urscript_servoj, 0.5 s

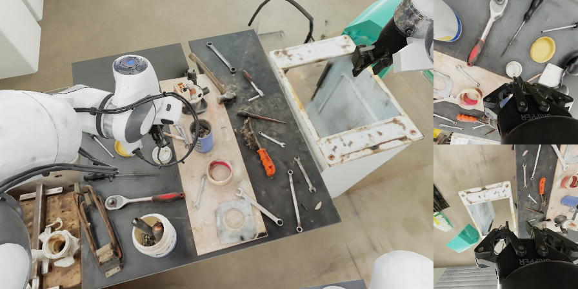R joints 83 -60 -69 -116 -59 96 26, 541 -423 335, 17 -1 -99, 1 100 -1, 49. L joints -7 16 -10 -126 7 141 36, 532 142 98, 0 2 -100, 86 51 1, 9. Camera 117 8 843, 46 -6 -89, -12 -99 0
servoj([1.4515, -1.0466, -1.2060, -2.0310, -1.0240, 1.6762, 0.4482]) # right
rq_move(115) # right
servoj([-0.1300, 0.2791, -0.1759, -2.1934, 0.1198, 2.4675, 0.6246]) # left
rq_move(229) # left

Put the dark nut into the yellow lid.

rq_move(117) # right
servoj([-0.0391, 0.3912, -0.1445, -2.1076, 0.0971, 2.4918, 0.7820]) # left
rq_move(255) # left
